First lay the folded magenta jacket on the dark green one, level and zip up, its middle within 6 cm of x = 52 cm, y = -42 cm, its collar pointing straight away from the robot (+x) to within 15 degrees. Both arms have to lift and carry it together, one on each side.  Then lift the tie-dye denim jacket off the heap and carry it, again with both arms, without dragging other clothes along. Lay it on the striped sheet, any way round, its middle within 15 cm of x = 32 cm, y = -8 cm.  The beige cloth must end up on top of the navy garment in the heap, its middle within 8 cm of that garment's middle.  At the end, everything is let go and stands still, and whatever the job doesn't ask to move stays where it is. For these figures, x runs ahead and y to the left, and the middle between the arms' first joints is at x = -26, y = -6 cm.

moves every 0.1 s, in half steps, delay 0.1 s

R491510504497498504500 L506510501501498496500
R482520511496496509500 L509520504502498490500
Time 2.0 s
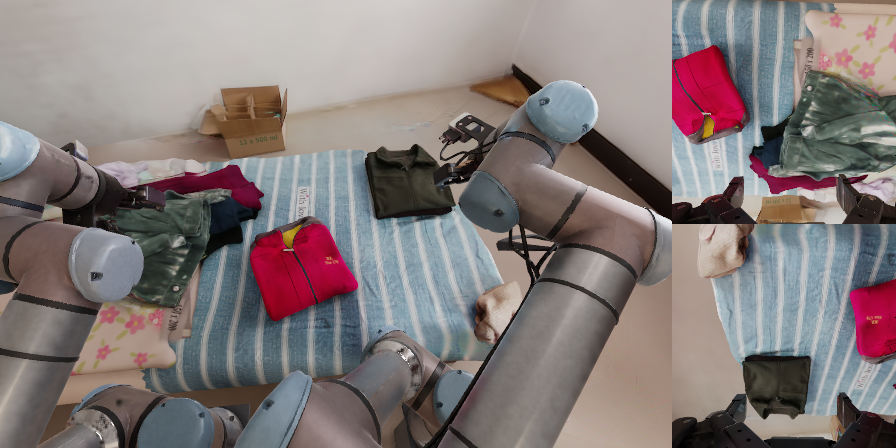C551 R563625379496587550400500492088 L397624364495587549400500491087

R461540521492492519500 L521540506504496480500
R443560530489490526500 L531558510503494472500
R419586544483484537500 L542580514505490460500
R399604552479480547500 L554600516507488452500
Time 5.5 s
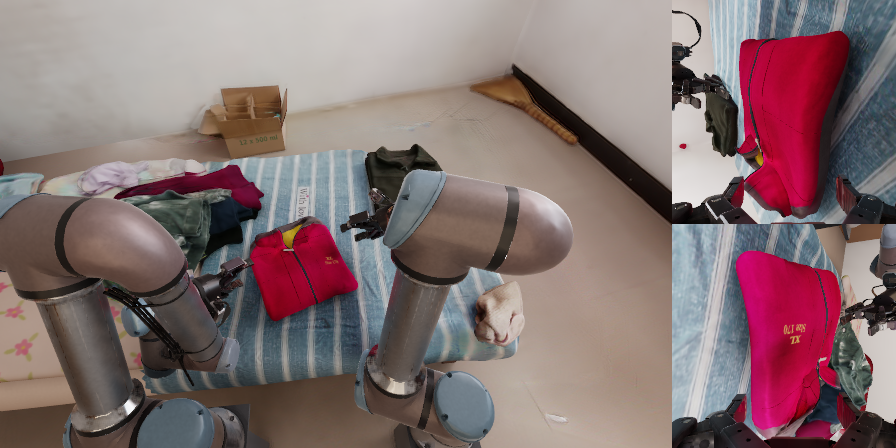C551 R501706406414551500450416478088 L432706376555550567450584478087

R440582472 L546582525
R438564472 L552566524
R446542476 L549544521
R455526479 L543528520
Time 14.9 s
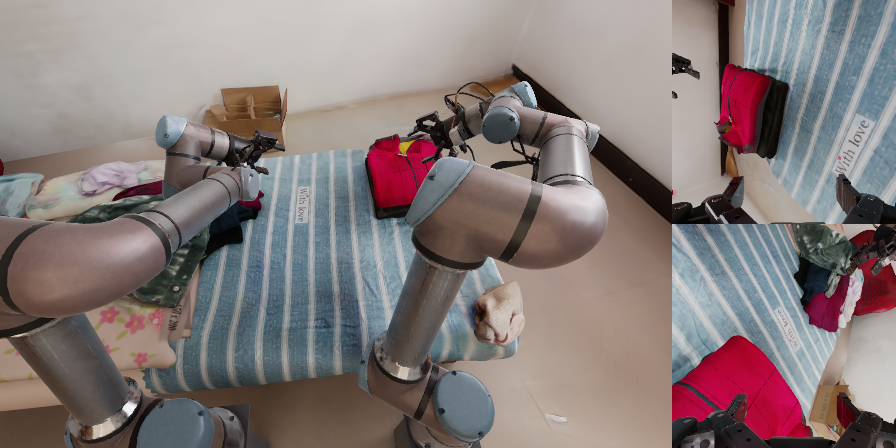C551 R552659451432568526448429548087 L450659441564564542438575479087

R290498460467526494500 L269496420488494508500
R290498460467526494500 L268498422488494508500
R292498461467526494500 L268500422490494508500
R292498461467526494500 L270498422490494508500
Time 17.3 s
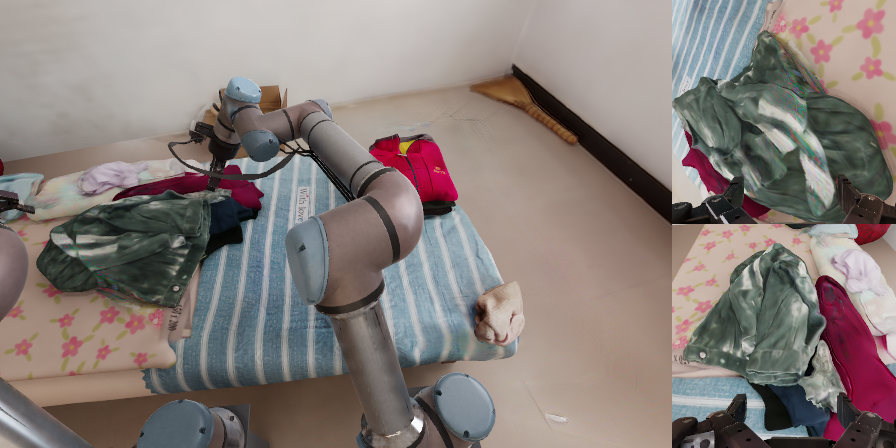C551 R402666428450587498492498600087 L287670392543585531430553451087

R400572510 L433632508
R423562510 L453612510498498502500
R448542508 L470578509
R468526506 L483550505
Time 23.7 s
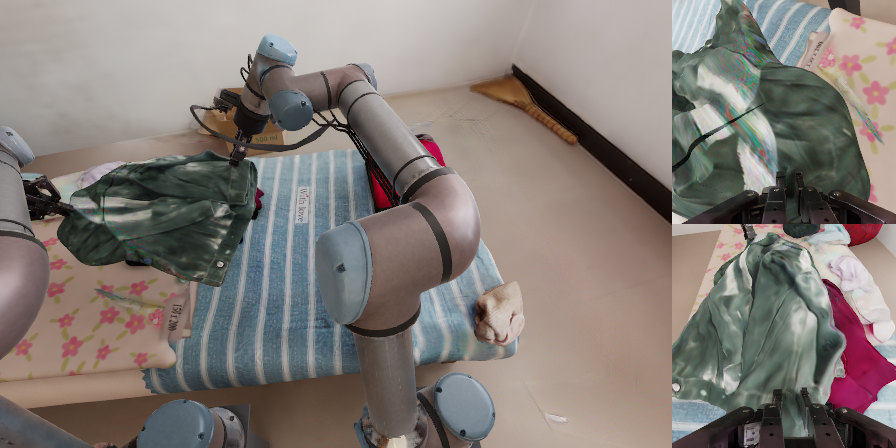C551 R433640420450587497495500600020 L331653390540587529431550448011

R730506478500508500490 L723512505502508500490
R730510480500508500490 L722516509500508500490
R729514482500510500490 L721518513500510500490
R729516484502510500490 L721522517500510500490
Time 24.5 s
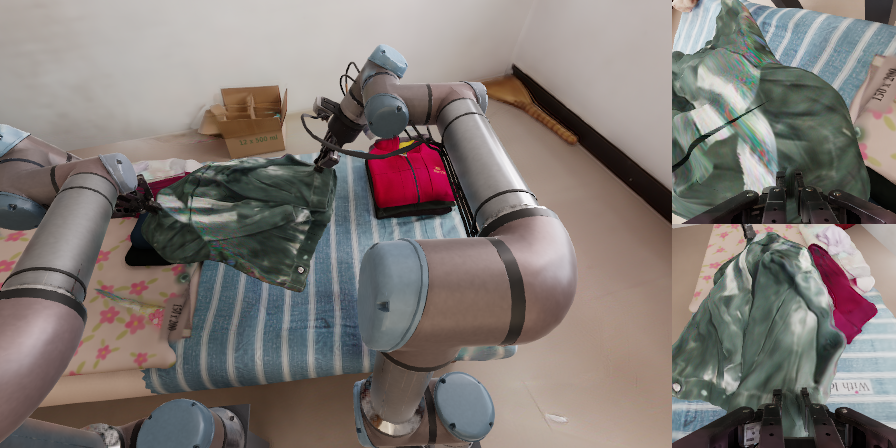C551 R488644416450587501503500600020 L384657394542587526427550453011

R724540489500512500490 L716546529502512500490
R720554490500512500490 L712560530502512500490
R685594490500510500490 L681600524500510500490
R652632492502508500490 L649636520500508500490
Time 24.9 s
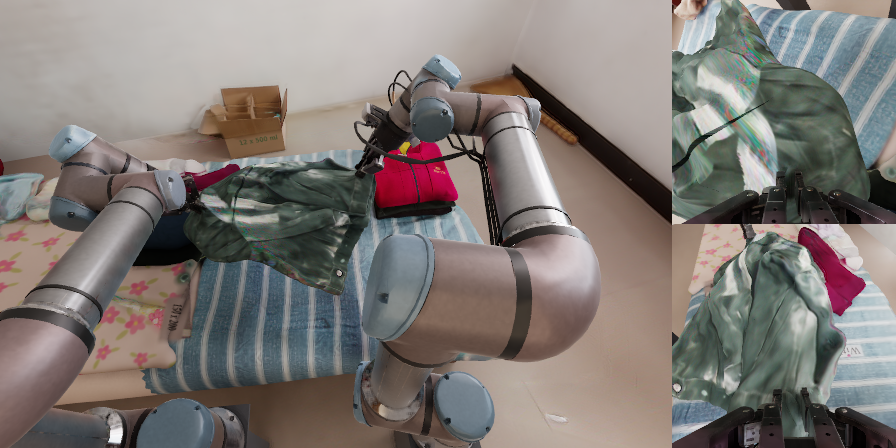C551 R515649415450587503507501600020 L410662398543587524425550457011

R603656493 L602662511
R564670496 L562676506
R535662496 L535666500
R517650497 L517654497
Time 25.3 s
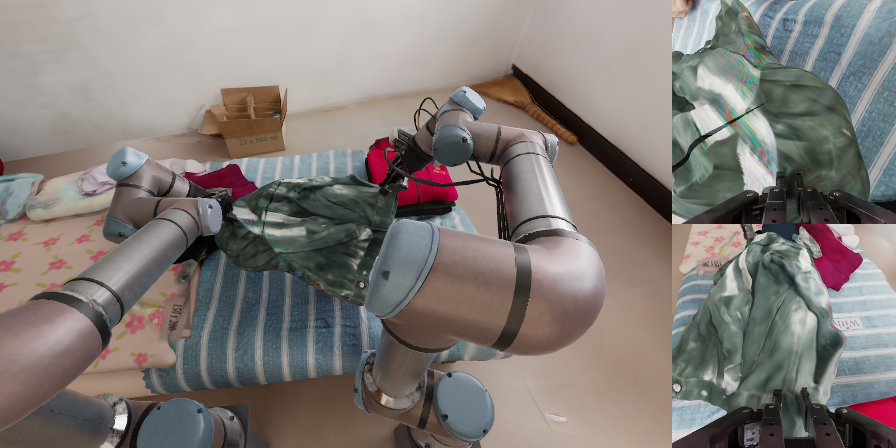C551 R529667414450587505510500600020 L424680400544587523424550459011

R509624498 L509626498
R504602499 L505604497
R502578498 L503580496
R502558500 L503560496
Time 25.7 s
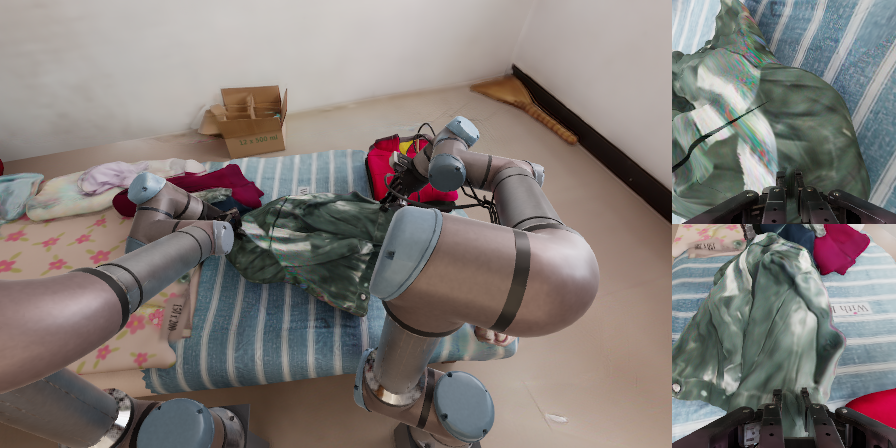C551 R530683414450587505510500599020 L425696400544587523424550459011

R502546500 L502548498
R502538500 L502540498
R502526500 L502528498
R502518500 L500520498
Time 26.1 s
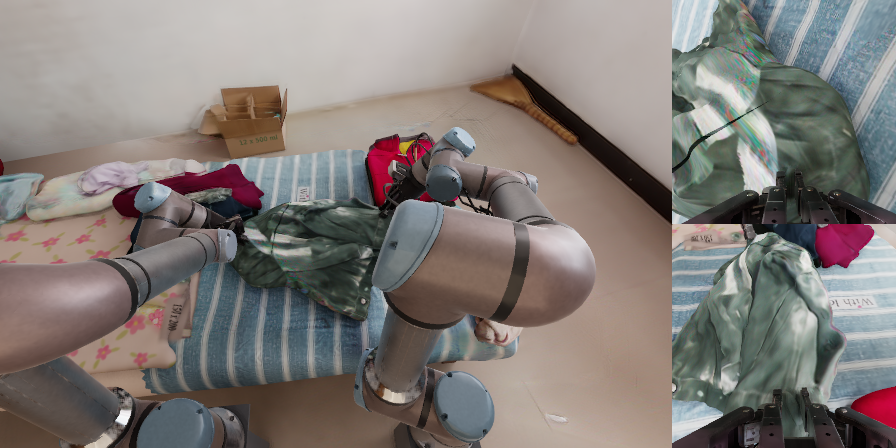C551 R530689414450587505510500599020 L425703400544587523424550459011

R502508500 L500512498
R502504500 L500508498
L500504498
hold
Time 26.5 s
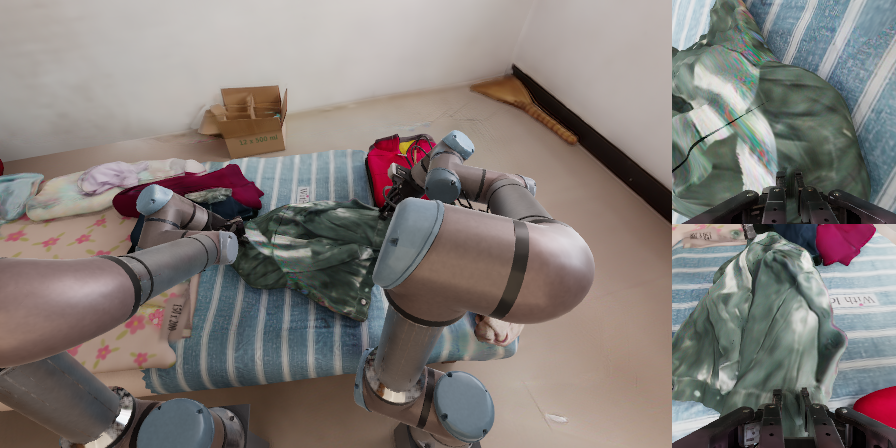C551 R530691414450587505510500599020 L425704400544587523424550459011

hold
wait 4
R502498502500500500525 L500500498500500500534
R502498502500500500525 L500500498500500500534
R506484501500500500525 L497484495500500500534
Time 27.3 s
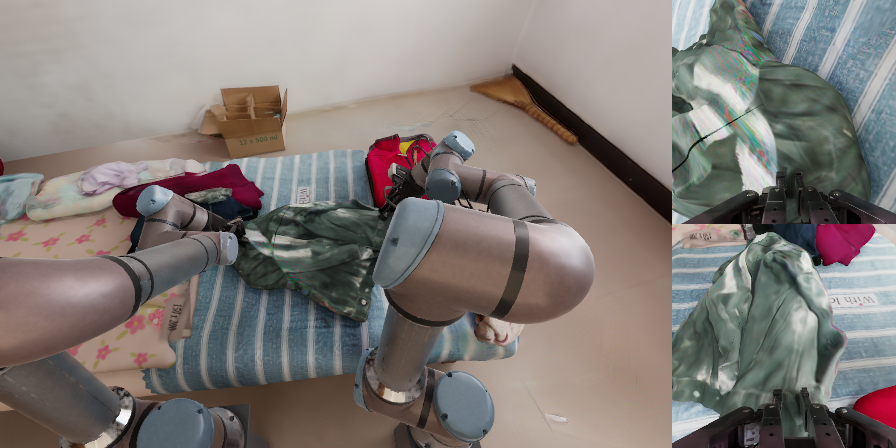C551 R530691414450586505510500599020 L425704400544587523424550459011

R512470500500500500525 L495470493500500500534
R528444493500498500515 L490436488500500500522
R545420488500494500500 L487406483502500500507
R585412471500482500500 L482366478
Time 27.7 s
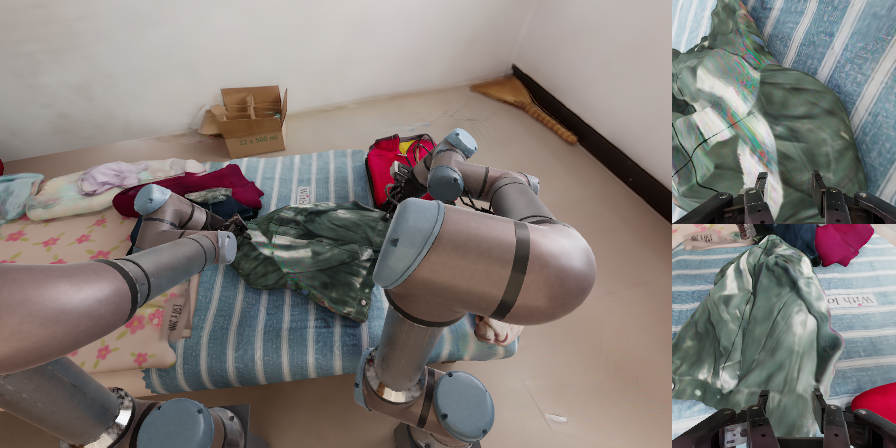C551 R532688414450586505510500599045 L425702399544587523424550459045

R619412453500470500500 L477334471
R653436431500454498500 L466306465504504503500
R679460412500442498500 L456288461505506505500
R694482400502434498500 L427288464516518511500
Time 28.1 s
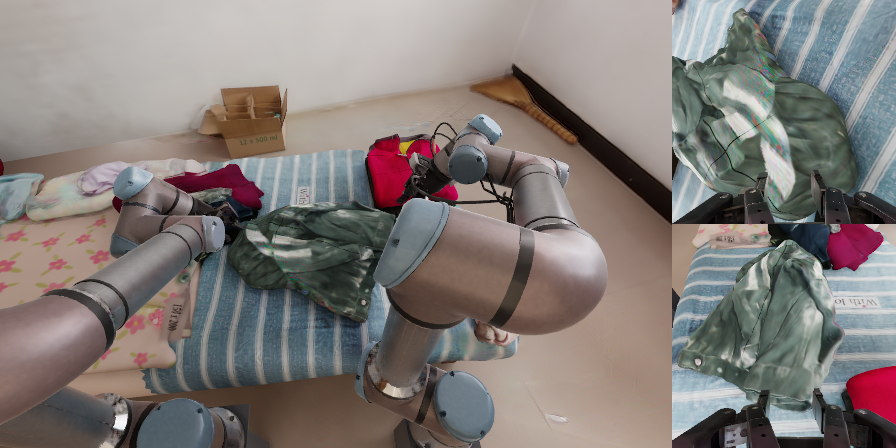C551 R545679409450587499499500600045 L422684396544587523423549459045

R704496392502428500500 L404294470525528519500
R708506389500424500500 L379322475536538527500
R711510387500422500500 L363346480543546532500
R711512387500422500500 L340374474546550535500
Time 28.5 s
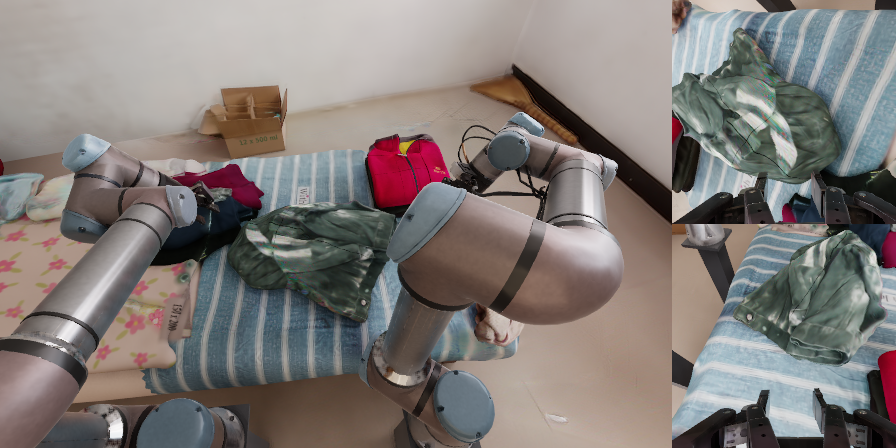C551 R569679397453587486471500596045 L411661392541587527417547472045

R711514387500422500500 L325394465548552536500
R709522385500422500500 L309416444546550535500
R709528385500422500500 L298434425543548532500
R681558383500424500500 L299450409539542530500
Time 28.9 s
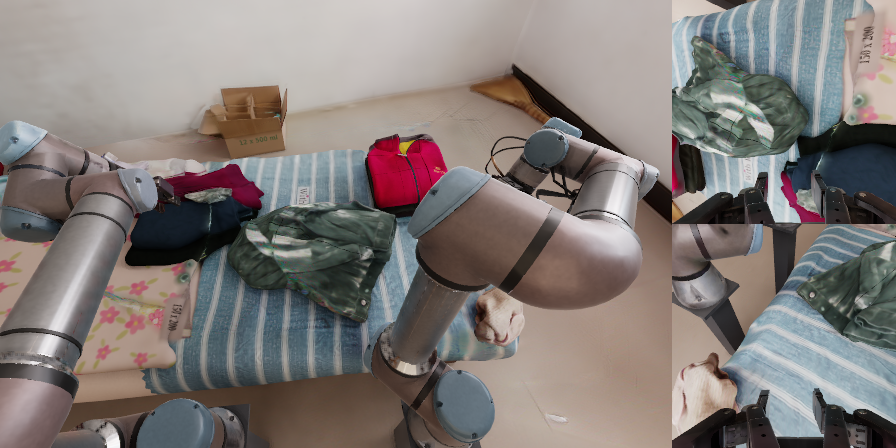C551 R595681383460587472442500581045 L391648388535587536407537499045

R654586383498428500500 L301464399534538527500
R605608398500440500500 L321474403530532522500
R562622410498450500500 L340480411525528519500
R527610432500464500500 L371486427519522516500
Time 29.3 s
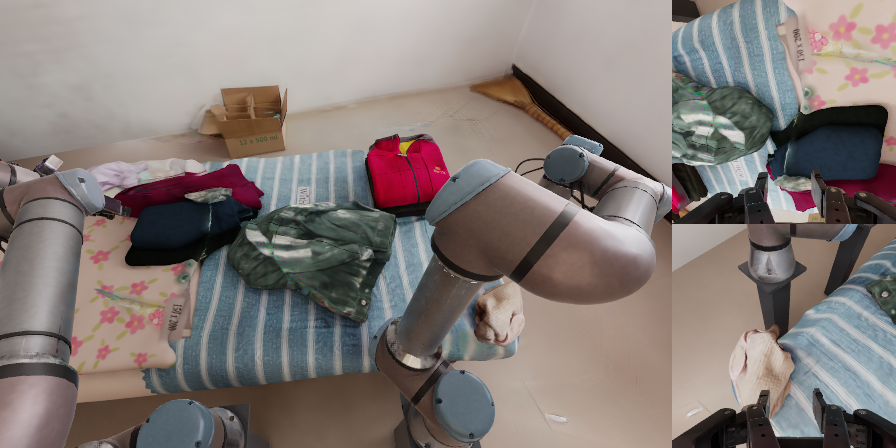C551 R614690370471588462421500561045 L367643377531585543405526519045

R506596448500474500500 L395488440516516513500
R498566467500484500500 L430490458511512508500
R495542481500492500500 L456492475507506505500
R496524489 L476494487504504503500
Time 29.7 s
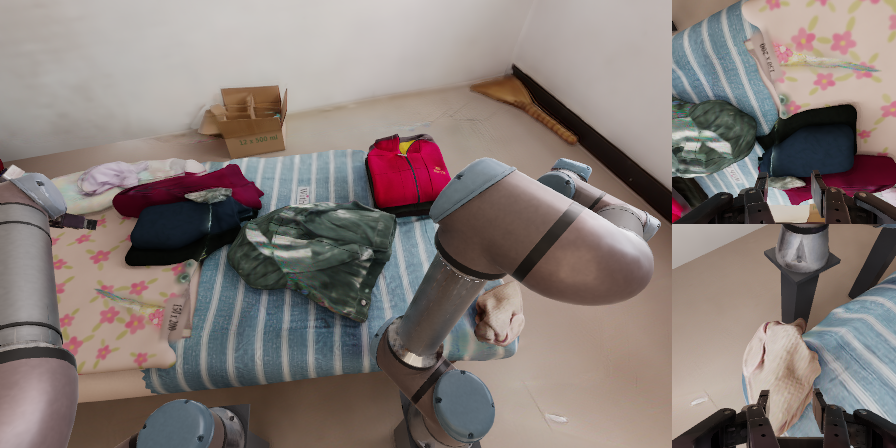C551 R616702363476588458414500551045 L354642370530583546406519527045

R497512495 L489494494
R498506498 L496494497
L498496500
L500496500
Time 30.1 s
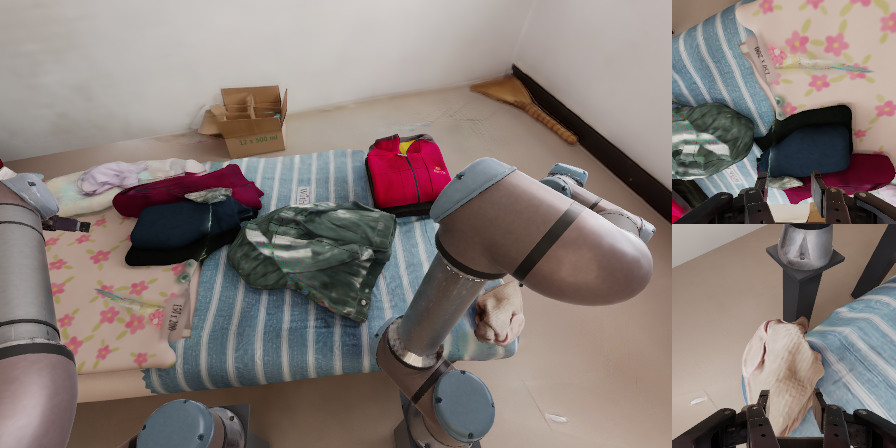C551 R616704362476588458413500550045 L352642369530583547406518529045

hold
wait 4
R497510493
R492520486
R488538477
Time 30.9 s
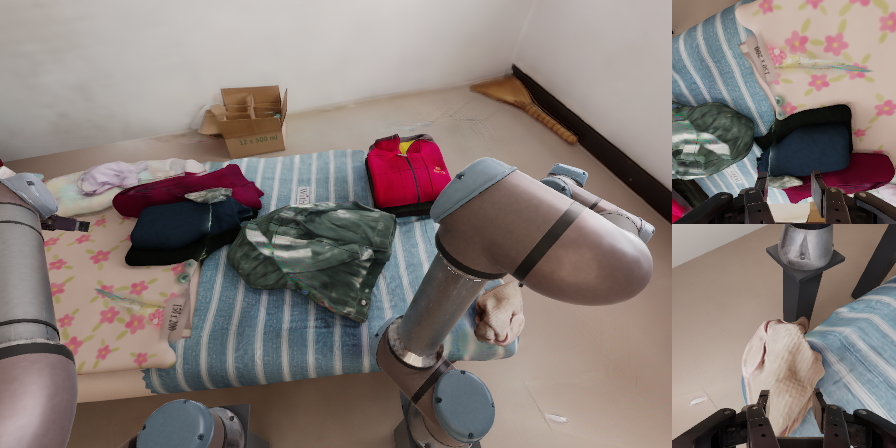C551 R616704362476588458413500550045 L352641369530583547406518529045

R483554470
R485552471
R486546475
R490536480
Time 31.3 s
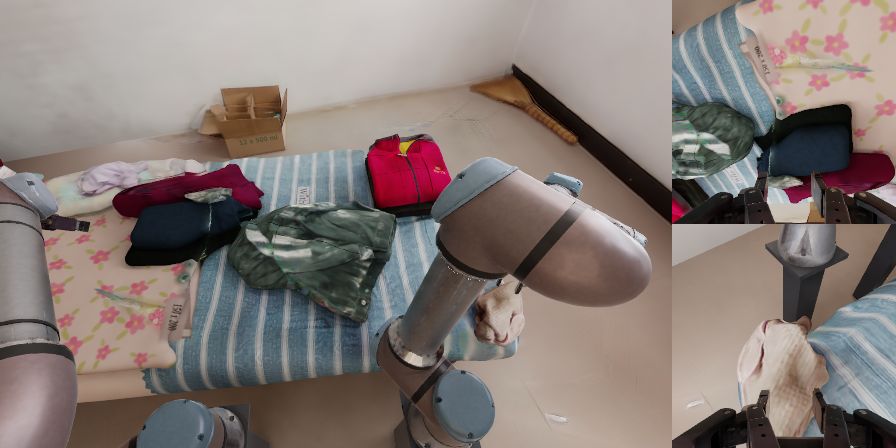C551 R614710359476587458413500550045 L352641369530583547406518529045

R493528484
R494518489
R497512493
R499506496
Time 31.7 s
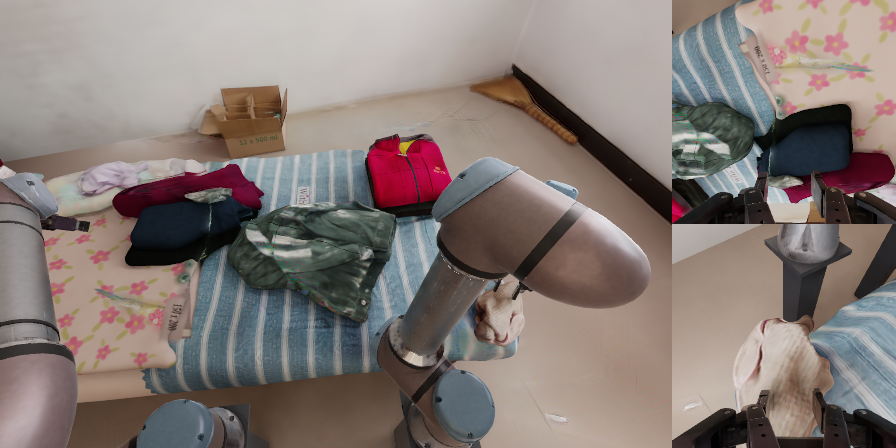C551 R613713357476587458413500550045 L352641369530583547406518529045

hold
hold
hold
hold
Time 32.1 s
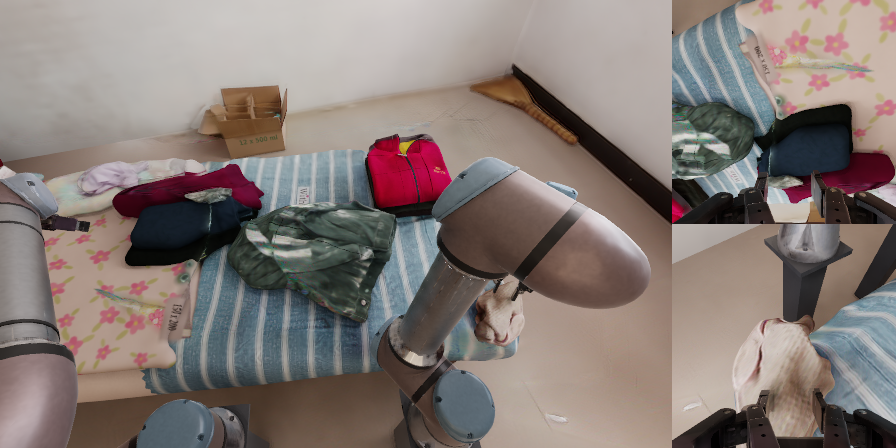C551 R613714357476587458413500550045 L352641369530583547406518529045

hold
hold
hold
hold
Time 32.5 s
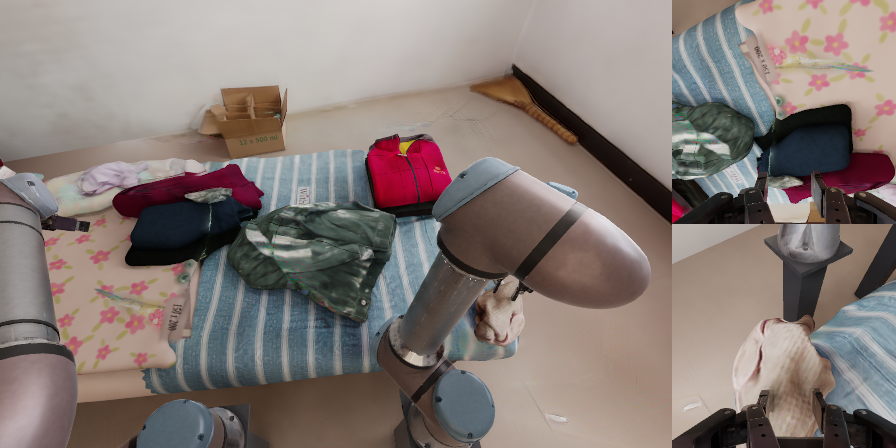C551 R613714356476588458413500550045 L352641369530583547406518529045

hold
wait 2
R500500500500498502460
R500500500500498502460
R500500500500498502460
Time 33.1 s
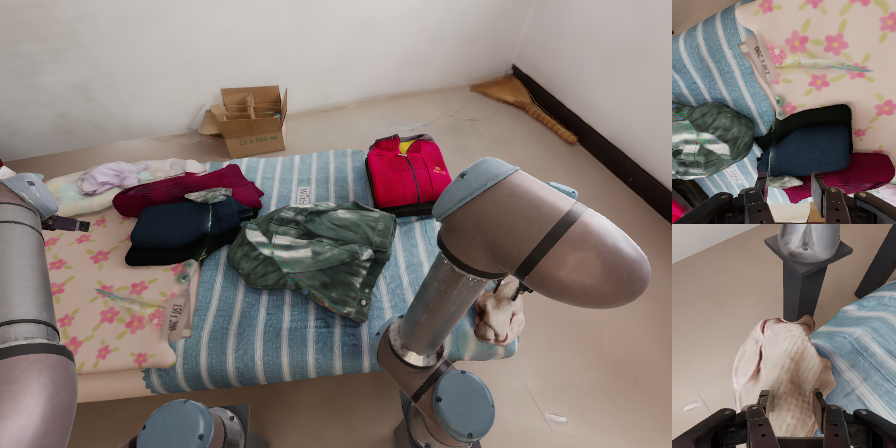C551 R613714356476588458413500550045 L352641369530583547406518529045

R500502500
R500502500498500500471
R500502500498500500486
R500500500500500500491
